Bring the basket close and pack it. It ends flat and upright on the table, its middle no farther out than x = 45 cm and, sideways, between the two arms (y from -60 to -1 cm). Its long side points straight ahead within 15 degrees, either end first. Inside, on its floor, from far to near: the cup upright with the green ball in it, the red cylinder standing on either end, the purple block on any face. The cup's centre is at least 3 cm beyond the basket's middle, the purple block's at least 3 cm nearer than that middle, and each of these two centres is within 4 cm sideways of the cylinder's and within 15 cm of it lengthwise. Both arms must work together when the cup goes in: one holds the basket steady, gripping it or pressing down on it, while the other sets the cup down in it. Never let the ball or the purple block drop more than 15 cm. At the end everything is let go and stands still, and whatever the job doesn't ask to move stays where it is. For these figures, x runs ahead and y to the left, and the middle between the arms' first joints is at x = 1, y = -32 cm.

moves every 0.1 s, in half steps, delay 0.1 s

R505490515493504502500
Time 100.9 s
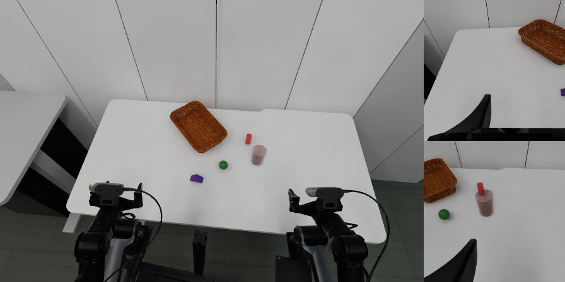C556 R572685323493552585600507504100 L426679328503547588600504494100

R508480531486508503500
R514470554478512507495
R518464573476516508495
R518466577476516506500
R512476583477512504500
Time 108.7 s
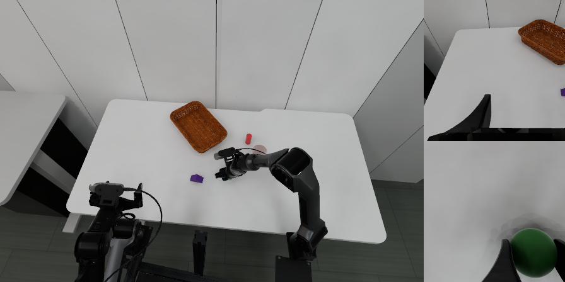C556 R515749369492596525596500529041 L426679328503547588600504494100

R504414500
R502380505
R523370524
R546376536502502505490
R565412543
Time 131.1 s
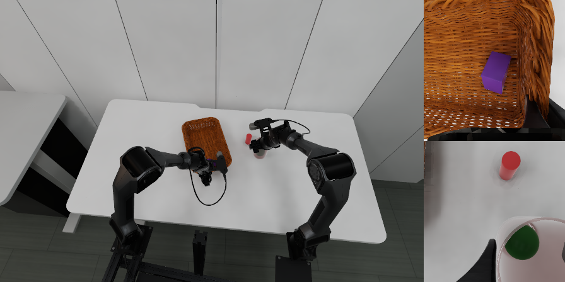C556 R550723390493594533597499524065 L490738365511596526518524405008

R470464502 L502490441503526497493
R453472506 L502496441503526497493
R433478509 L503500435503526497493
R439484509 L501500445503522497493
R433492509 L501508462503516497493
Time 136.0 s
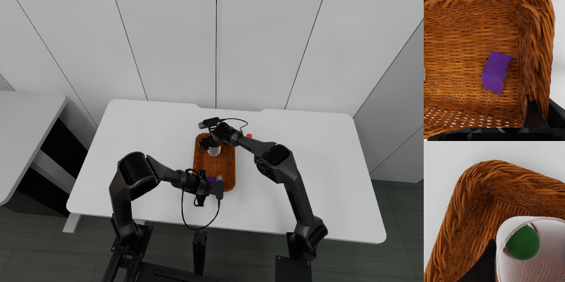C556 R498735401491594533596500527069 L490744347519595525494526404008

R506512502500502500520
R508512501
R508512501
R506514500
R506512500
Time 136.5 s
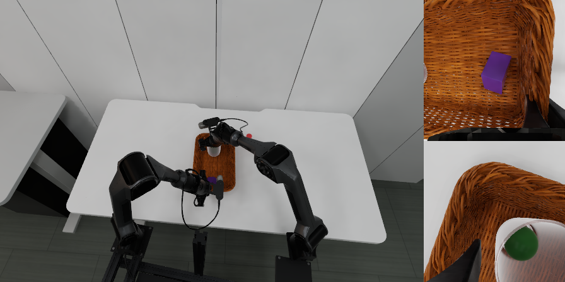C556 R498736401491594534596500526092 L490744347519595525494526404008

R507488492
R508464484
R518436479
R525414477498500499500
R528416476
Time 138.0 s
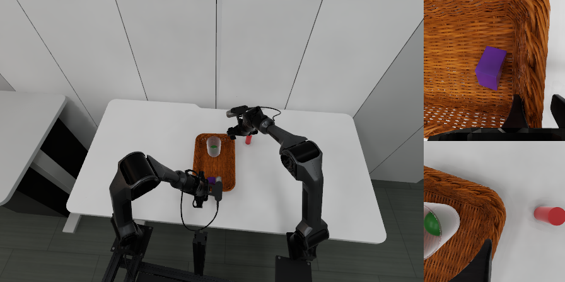C556 R531724406494596528597498525072 L488745346518596523495524403039

R579494523496498500495 L503454497
R560492518 L501452496
R532488512 L489438496503500499500
R507490505 L478426496503496499500
R494490500 L470418495503494499500
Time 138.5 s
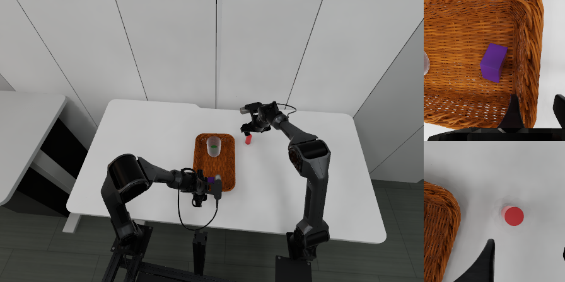C556 R544724410495596527597498525068 L487738345518595524496525403042

R492492499 L450432509502484501506
R494492500 L434450523502476501506
R494492500 L431462532501472503500
R494494498 L427470537501470503505
R496498499 L425474543502470501505
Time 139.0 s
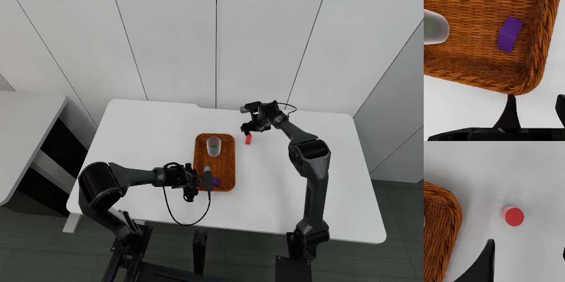C556 R544723410494596526597499526068 L477727348515595526510525404048

L432480539502472501500
L432480539502472501505
L429478542502470501505
L432478539502472501500
L430478538502472501505
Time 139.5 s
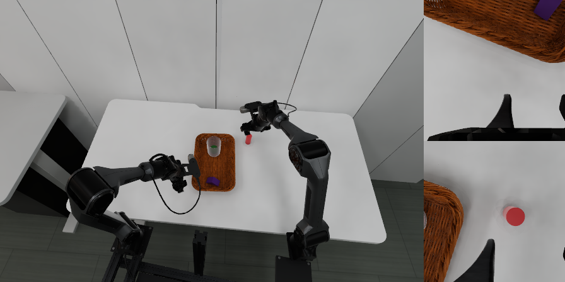C556 R544723410494596526597500526068 L463724356508595529532525409056

L427478541502470501505
L434478540503472499500
L435476542503474499506
L441472544504476500505
L447472545504478500500
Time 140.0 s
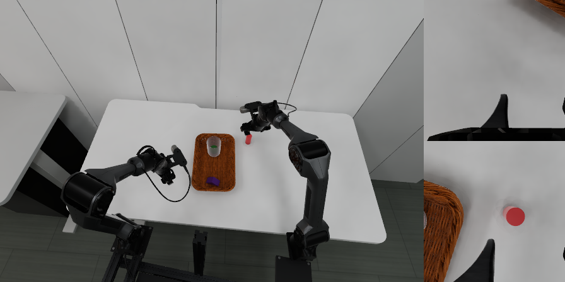C556 R544723410494596526597500526068 L448723362501596528551524417065

L459476536504482500500
L467478531504486500500
L473480528504488500500
L476482525504490501500
L479484522502492501500
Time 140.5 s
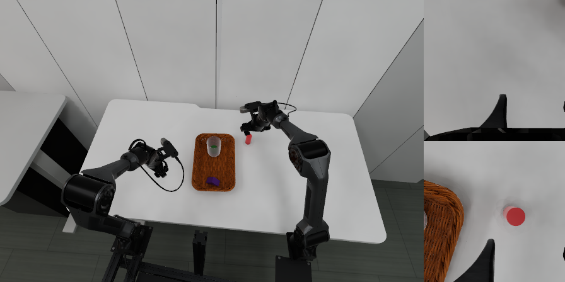C556 R543723410493596526597500526067 L440720367498596529562525425066

L482486521502494501500
L484488520502494501500
L484488520502494501500
L485488518
L487488517502496501500
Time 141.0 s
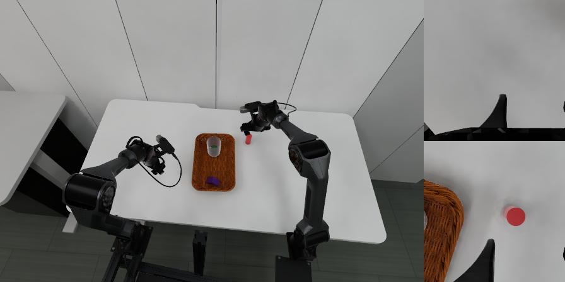C556 R543723410493596526597500526067 L436720369496596529566524429066

L494488515
L498488512
L498488510
L498490510
L500490511
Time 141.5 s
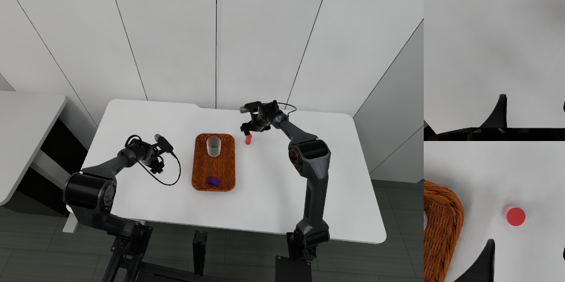C556 R543723410493596526597500526067 L435719370495596529567524430066

L501490509
L500494506
hold
hold
hold
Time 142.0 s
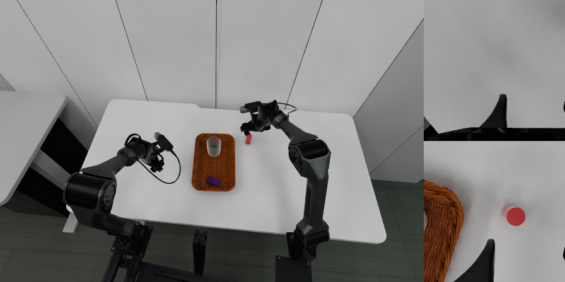C556 R543723410493596526597500526067 L435718371495595530567525430066

hold
R498520506
R496540511
R493564519
R491578524
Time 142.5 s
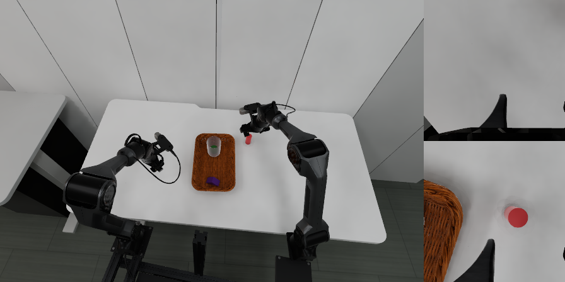C556 R543727411494597525597500526067 L435718371495595530567525430066

R493572525
R495562526
R497554526
R499540525
R501530520
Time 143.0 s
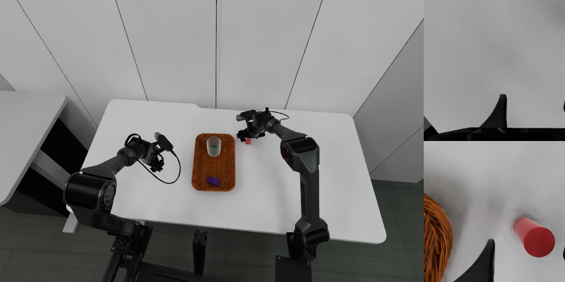C556 R541742413493597524596500527067 L435718371495595530567525430066

R505514517
R506504513
R507498511
R507496511
R507496509503502499460
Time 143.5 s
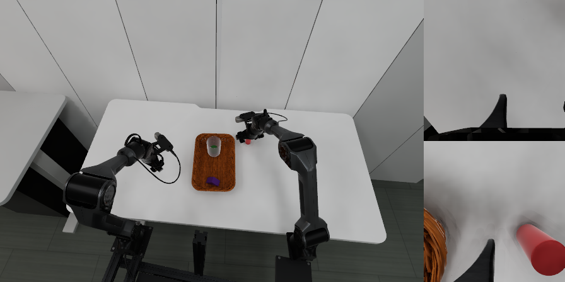C556 R540745414493597524596501527067 L435718371495595530567525430066

R507498509503502499460
R506498507503502499464
R505500504500500500483
R504500501500500500490
R504500501500500500490
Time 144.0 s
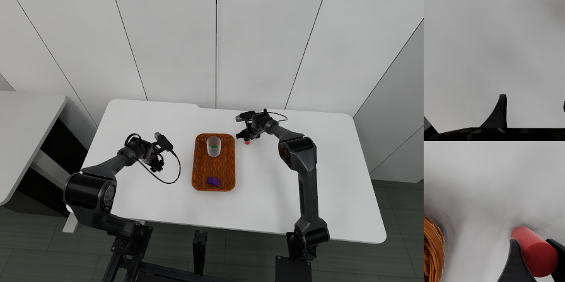C556 R541745415493597525596500526027 L435718371495595530567525430066

R500500500500500500490
R501484498
R501468498
R501438498
R501408498
R499396497
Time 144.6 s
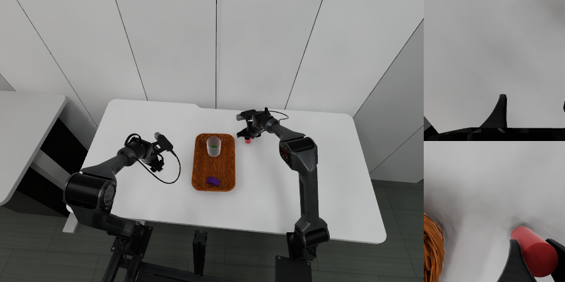C556 R542741416494597525597499526027 L435718371495595530567525430066

R498398495
R495434492
R493464491
R491484490
R490490492
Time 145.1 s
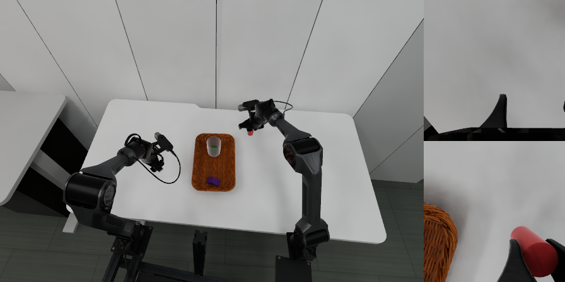C556 R543728417495596526597499525027 L435718371495595530567525430066

R490488492
R489488494
R489490494
R492492497
R496494499
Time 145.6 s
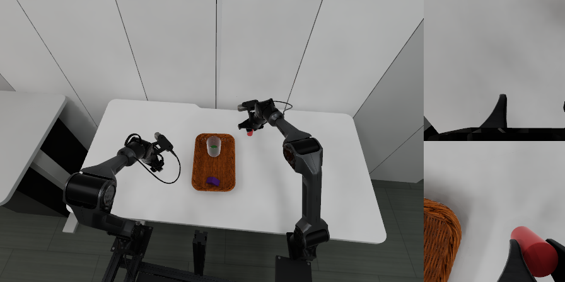C556 R542727416494597525597499526027 L435718371495595530567525430066

hold
hold
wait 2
R480500484
R460498468500498500490
R441500453500496500490
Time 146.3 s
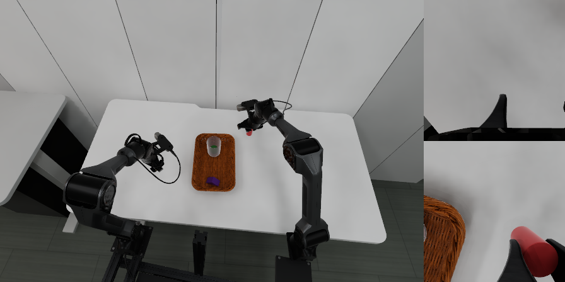C556 R540726415493597525596500527027 L435718371495595530567525430066

R432502447
R432502447500496500490
R456502464
R456502464
R453502459503500499490
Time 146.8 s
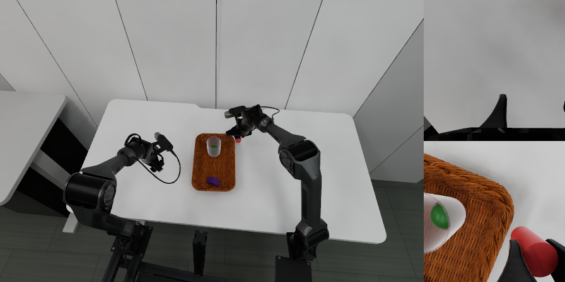C556 R526724404491597524595501531027 L435718371495595530567525430066

R441502451503498499490
R452504461
R452504463
R449502460503498499490
R439502452
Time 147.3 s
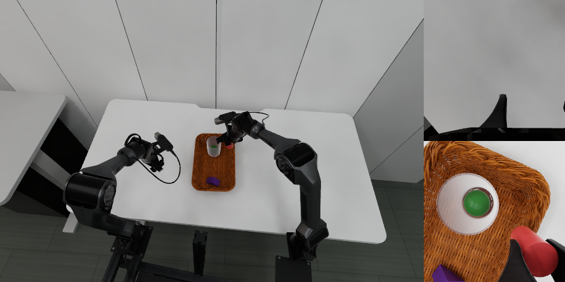C556 R515723395491597524595501533027 L435718371495595530567525430066

R452502461
R454514462500498500490
R453524459
R443530451501498498490
R457528465
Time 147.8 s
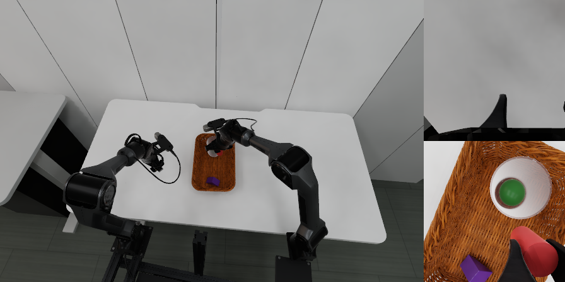C556 R504723386490597524594501535027 L435718371495595530567525430066

R474554478
R489580490
R494586493
R498580495
R499570497
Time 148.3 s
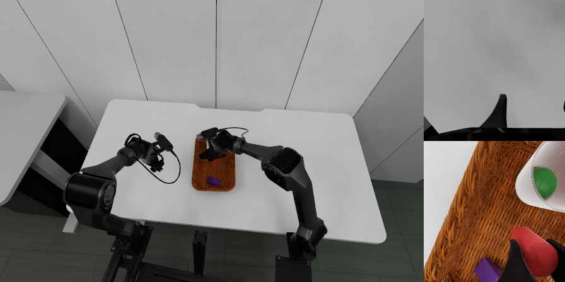C556 R498733382490597524594501535027 L435718371495595530567525430066

R502558501
R504550501
R504540500
R504532500
R506526500499498497529
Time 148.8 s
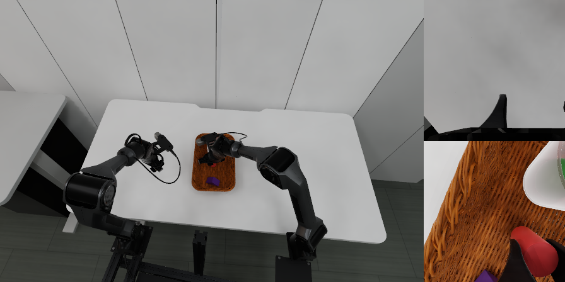C556 R497740382490596525594501535027 L435718371495595530567525430066

R507522498499498497529
R507520498499498497520
R506520500
R507520498
R509516499
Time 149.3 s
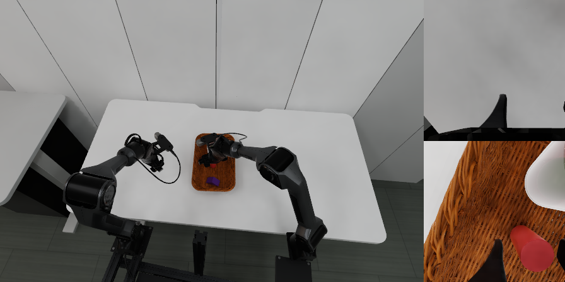C556 R497741382490596525594501535055 L435718371495595530567525430066

R508510501
R507488498
R505470493
R508438484
R512410474
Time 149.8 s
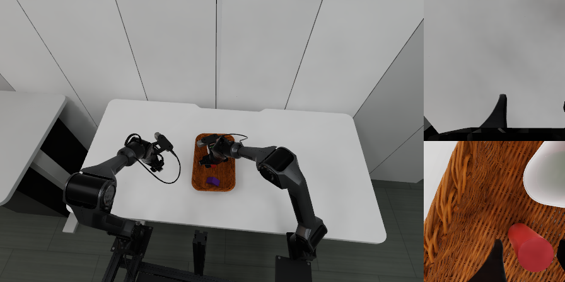C556 R498741381491597524593500536055 L435718371495595530567525430066

R518396462500500500508
R523396449498500499508
R528410442498500499512
R530424441496500500508
R520452456
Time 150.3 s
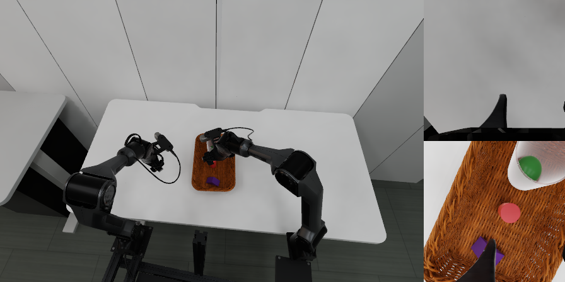C556 R503722375491596526593499536068 L435718371495595530567525430066

R510474474
R502488484
R499494487
R498494489
R498492489
